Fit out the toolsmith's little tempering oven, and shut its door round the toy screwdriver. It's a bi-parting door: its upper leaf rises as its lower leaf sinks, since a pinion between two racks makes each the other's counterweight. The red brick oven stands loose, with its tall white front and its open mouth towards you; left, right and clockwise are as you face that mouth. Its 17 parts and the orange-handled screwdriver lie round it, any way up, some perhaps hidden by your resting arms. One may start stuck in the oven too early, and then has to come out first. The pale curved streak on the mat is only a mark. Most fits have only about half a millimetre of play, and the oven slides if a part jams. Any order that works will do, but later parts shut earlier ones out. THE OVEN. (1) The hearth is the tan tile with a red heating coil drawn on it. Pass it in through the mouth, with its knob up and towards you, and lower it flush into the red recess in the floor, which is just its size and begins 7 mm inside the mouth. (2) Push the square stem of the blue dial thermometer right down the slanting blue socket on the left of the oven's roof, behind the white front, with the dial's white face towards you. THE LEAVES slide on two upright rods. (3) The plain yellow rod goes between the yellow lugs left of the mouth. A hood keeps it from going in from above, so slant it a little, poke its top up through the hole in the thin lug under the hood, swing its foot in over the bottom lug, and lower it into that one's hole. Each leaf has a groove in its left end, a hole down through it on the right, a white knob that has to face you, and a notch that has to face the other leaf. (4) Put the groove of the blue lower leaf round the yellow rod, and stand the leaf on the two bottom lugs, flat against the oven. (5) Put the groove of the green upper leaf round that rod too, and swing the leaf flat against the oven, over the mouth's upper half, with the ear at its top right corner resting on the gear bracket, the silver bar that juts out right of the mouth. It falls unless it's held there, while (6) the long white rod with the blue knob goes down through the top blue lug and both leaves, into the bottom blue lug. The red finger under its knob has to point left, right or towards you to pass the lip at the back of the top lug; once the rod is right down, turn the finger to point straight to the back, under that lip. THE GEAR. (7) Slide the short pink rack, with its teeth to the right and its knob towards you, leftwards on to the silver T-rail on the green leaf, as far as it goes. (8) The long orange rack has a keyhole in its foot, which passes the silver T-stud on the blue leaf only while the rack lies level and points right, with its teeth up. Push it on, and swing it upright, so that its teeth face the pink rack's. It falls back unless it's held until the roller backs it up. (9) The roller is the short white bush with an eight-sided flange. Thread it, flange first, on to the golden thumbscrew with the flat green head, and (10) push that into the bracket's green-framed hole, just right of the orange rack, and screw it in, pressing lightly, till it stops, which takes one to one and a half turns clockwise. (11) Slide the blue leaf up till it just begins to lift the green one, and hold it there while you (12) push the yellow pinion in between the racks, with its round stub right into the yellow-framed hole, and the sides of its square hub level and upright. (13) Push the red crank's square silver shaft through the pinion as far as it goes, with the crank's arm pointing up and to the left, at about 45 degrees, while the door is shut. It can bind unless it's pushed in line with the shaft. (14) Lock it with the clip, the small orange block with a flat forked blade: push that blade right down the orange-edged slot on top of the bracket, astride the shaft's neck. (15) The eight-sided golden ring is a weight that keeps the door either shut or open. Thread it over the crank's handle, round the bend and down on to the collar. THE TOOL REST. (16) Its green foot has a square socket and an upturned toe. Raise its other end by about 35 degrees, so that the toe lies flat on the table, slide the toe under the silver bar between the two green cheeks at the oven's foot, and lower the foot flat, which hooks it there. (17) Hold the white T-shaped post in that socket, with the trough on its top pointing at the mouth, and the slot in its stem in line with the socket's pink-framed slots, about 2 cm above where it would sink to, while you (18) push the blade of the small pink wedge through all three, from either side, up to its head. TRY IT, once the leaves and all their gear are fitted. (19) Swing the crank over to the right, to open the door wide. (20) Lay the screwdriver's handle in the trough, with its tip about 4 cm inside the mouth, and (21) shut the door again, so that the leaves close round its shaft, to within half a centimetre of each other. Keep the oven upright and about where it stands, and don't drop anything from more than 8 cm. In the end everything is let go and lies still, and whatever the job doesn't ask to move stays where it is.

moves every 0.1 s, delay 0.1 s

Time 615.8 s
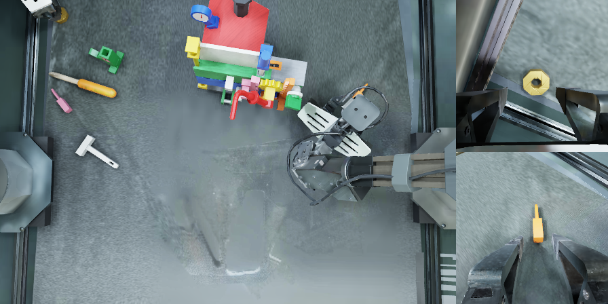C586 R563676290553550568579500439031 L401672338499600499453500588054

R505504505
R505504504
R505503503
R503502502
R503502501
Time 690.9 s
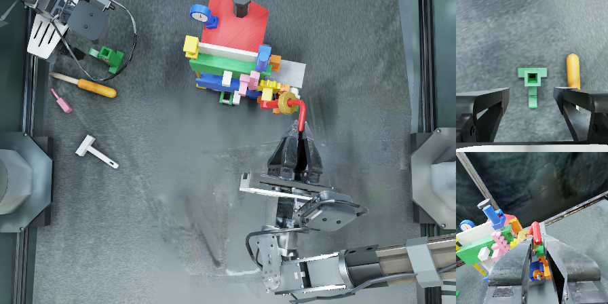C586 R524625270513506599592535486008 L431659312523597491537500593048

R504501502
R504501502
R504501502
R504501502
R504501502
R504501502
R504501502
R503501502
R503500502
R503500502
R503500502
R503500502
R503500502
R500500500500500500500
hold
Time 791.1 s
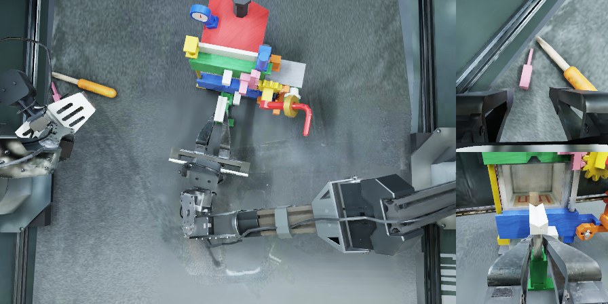C586 R494660281517500598598499483009 L410671284465578552418501443039

L490503503
L490504504500501502500
L491504503
L490504503499501501500
L490504503
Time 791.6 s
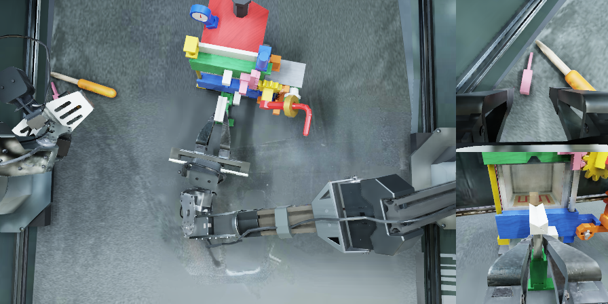C586 R494660281517500598598499483009 L408671285466578553416501445039

L490504503499501501500
L490504503
L491504503500501502500
L491503502
L492503501
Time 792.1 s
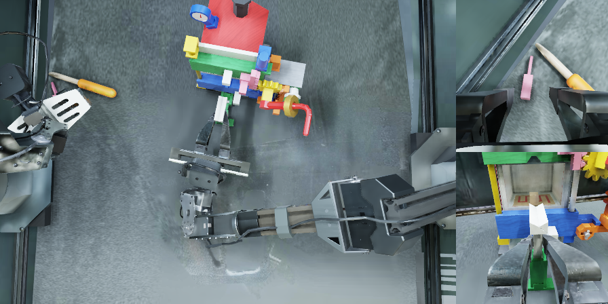C586 R494660281517500598598499483009 L407672286467578554415501447039

L493503500
L493503499
L492503499
L493503499
L493503499
L493503499
L493503499
L493503499
L495502500
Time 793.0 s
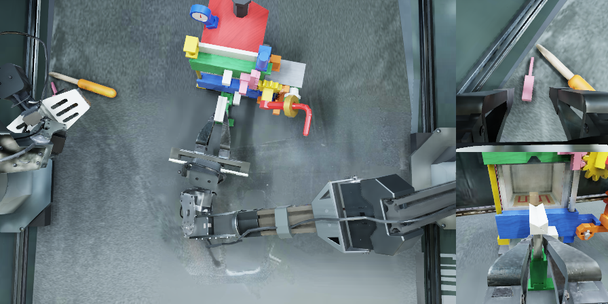C586 R494660281517500598598499483009 L407672287467578554415501447039

L495502500
L495502500
L495502500
L495501499
L497501500
L498501500
hold
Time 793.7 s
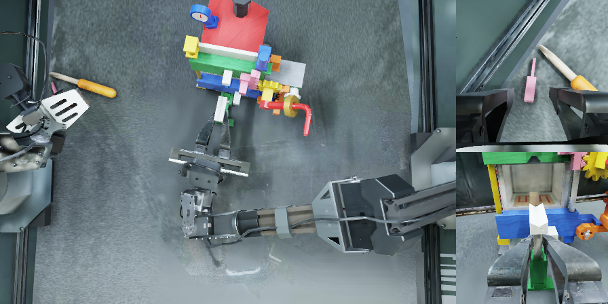C586 R494660281517500598598499483009 L406672287466578553415500447039

L498500500
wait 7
L499502500
L500503500
L500504500
L500505500
L500505501
L500505501
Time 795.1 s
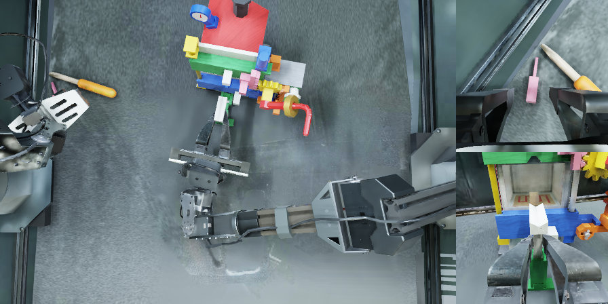C586 R494660281517500598598499483009 L405674287466578553416500447039

L500504500
L500504500
L500504500
L501504500
L500504500
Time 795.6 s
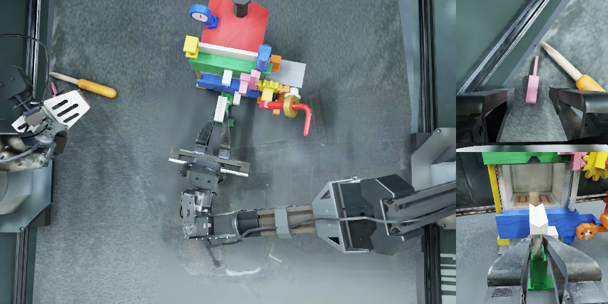C586 R494660281517500598598499483009 L405675287466578553416500447039

L501503500
L500504500
L501503501
L500504500
L500504500
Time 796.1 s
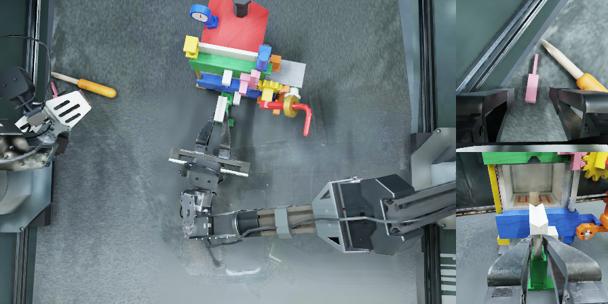C586 R494660281517500598598499483009 L405677287466578553415500447039

L500504500
L500504500
L501502500
hold
hold
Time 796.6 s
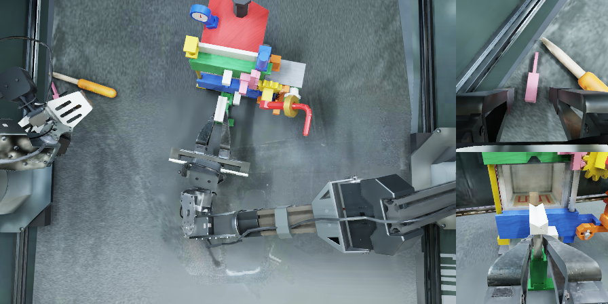C586 R494660281517500598598499483009 L405678287466577553415499447039

hold
L500501500500501500491
L500502499500501500491
L499502499500500500486
L500501499500500500491
L500501499500500500495
L501500500
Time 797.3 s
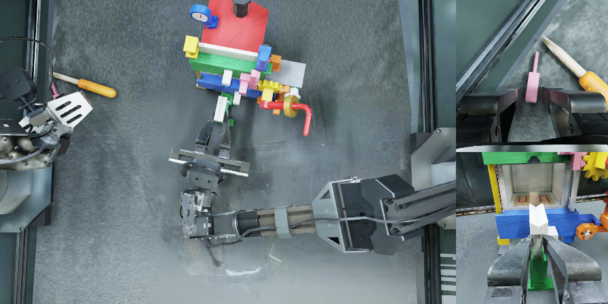C586 R494660281517500598598499483009 L405678287466578553415500447022

hold
hold
L501500500500501500494
L500500500500501500494
hold
hold
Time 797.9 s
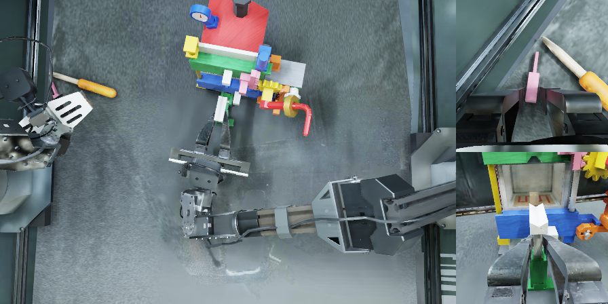C586 R494660281517500598598499483009 L405678287466577553415500447017

hold
hold
L500500499500500500495
L501500500500500500495
hold
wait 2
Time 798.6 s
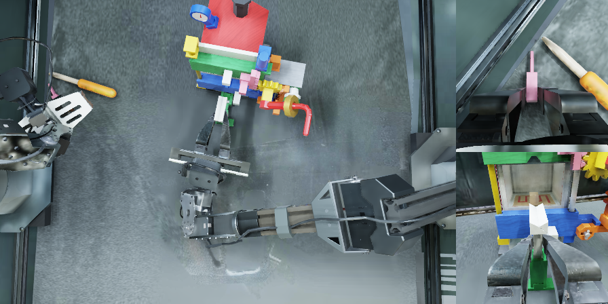C586 R494660281517500598598499483009 L404678287466577553415499447012

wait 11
L500500500500500500494
L500500500500500500494
L500500500500500499495
hold
hold
L500500500500500500490
hold
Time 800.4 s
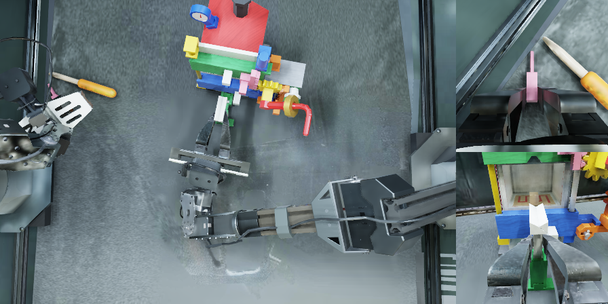C586 R494660281517500598598499483009 L404678287466577553415499447011

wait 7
L500489500
L500478499
L502469500498501500490
L503466500497501500490
L511456502489506504490
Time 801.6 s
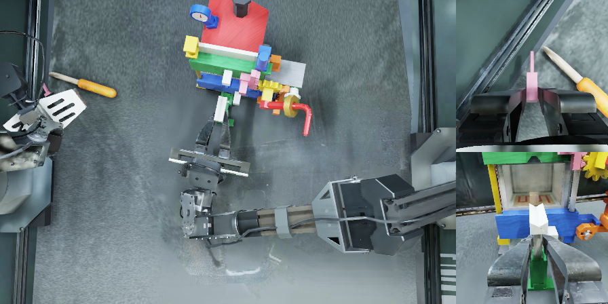C586 R494660281517500598598499483009 L404671287466578553414497448011

L518447504482510508490
L533453508473516509490
L546463511467520508490
L555479513464524504490
L558489514464526501490
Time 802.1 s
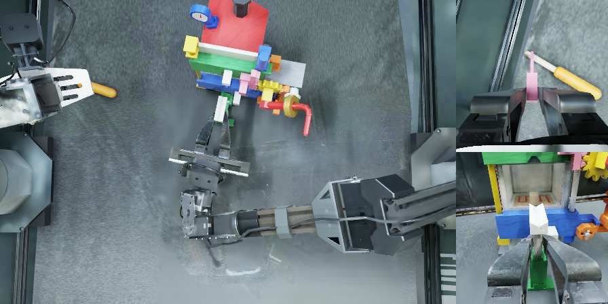C586 R494660281517500598598499483009 L415654289465589530407471479011

L557499512466529495490
L556503512468530490490
L552507510472532484490
L548508510474532480490
L543509507479533474490
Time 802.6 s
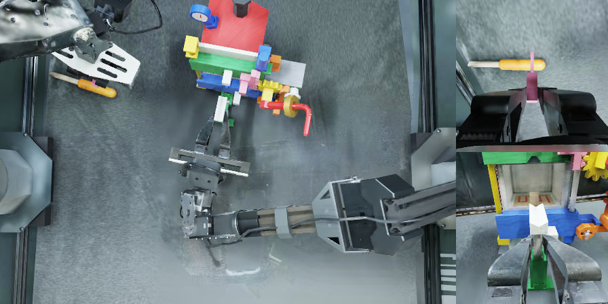C586 R494660281517500598598499483009 L436656294479598494410483541011

L539509506483532471490
L533510503489532468490
L529509502494531465490
L523511497500530464490
L518511493504528464490
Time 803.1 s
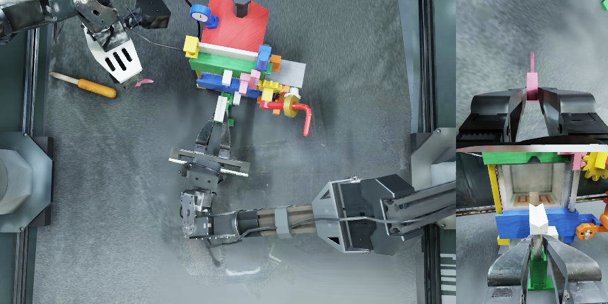C586 R494660281517500598598499483009 L449662294513596475449529581011

L516509490511527463490
L515507489516525463490
L527505485522522466490
L538504481525519468490
L546501481521512477490
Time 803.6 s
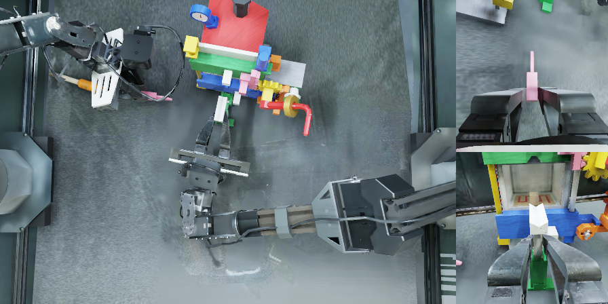C586 R494660281517500598598499483009 L457669289549584480507520598011

L548498483515507485490
L540497490508502492490
L533497494503500496490
L522494500502499497490
L514494502501499497490
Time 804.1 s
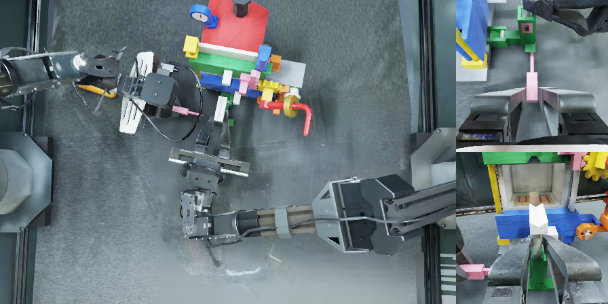C586 R494660281517500598598499483009 L472671283560579488519501598011

L508493503
L507493503
L507493503
L506493504
L506493504
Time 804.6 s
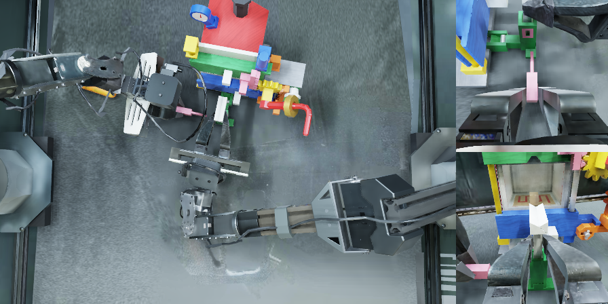C586 R494660281517500598598499483009 L473671283561578488518501598011

L506493504
L506493504
L507493503
L505494503
L504495502
L504495502
L504495502
L504495502
L504496502
L504496501
L502497501
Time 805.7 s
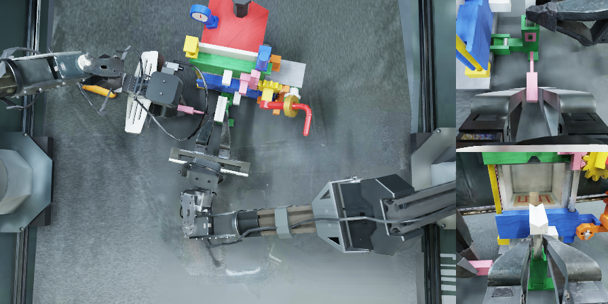C586 R494660281517500598598499483009 L474670283562578488518500598011

L502496501
L502497500
L502497501
L502497501
L502497501
L502497500
L502497500
L503497500
L504496500
L505496500
L505497499
L505498499
L504497499
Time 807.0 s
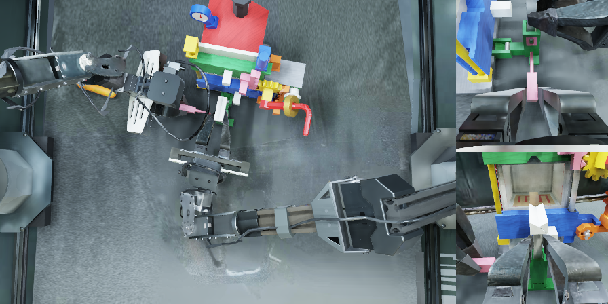C586 R494660281517500598598499483009 L475669284562577489519499598011

L504498499
L504499499
L505498499
L504498499
L504498499
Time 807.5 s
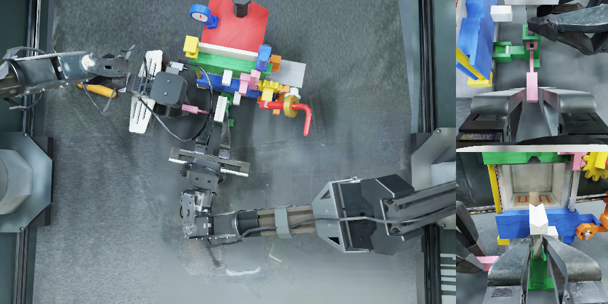C586 R494660281517500598598499483009 L477669283562577489519499598011

L505498499
L505499500
L505499499500500499490
L503499499
L502499500
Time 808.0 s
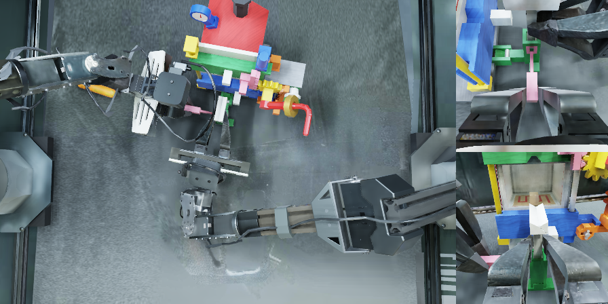C586 R494660281517500598598499483009 L478668283563577489518500598011

L502499500
L502499500
hold
hold
L502498499
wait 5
L500501499
hold
hold
L499501500
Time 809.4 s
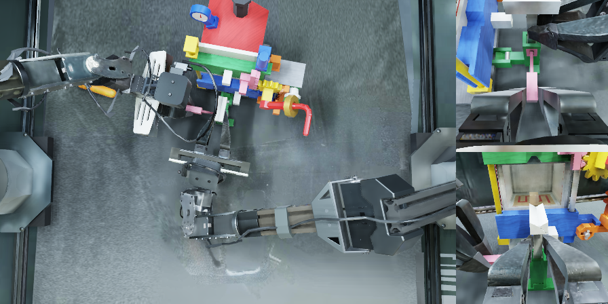C586 R494660281517500598598499483009 L479668283563577489518499598011

L498503499
L499502500
L498502500
L498502499
L498502499
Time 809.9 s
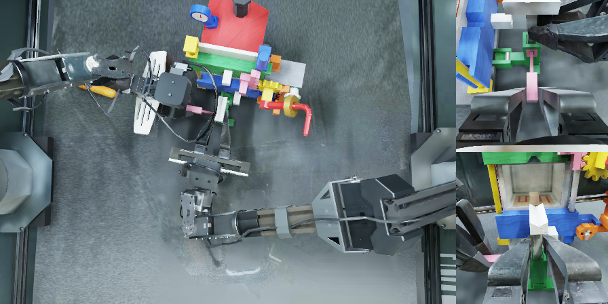C586 R494660281517500598598499483009 L479668283563577489518499598011

L498502499
L498502499
L498502499
L498501499
L498501500
L498502499
L498502499
hold
L498502499
L498502499
L499502500
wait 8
L500501499
L501499500
L502500500
L503500500
L503499500
L504498500
L504498499
L505498499
L506498500
